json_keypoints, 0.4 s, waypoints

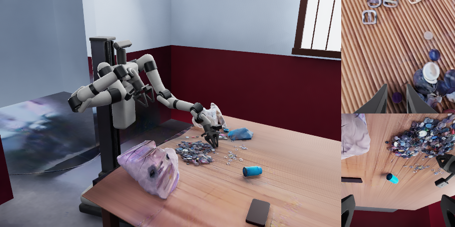R 279 -248 310, 56 0 -83, -2 100 -2, 89. L 612 -45 16, 50 -39 -77, -64 -76 -3, 20. Camera 909 -1657 811, -32 88 -34, 94 34 0
{"right": {"points": [211.3, -247.3, 409.6, 279.7, -302.3, 311.2, 277.6, -193.1, 309.4]}, "left": {"points": [551.9, 1.8, 108.6, 599.0, -60.2, 15.1, 624.7, -29.8, 16.4]}}

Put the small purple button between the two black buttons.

{"left": {"points": [551.9, 1.8, 108.6, 604.2, -54.0, 15.4, 619.5, -35.9, 16.1]}}
